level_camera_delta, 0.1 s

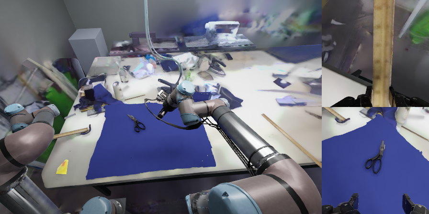R -13 688 570, -40 88 24, 51 0 86, 75. L -848 881 515, -6 100 -2, -47 0 88, 31. Camera 969, -1 74 67, 100 2 0

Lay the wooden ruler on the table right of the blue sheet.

R500500500 L508477504495500509469
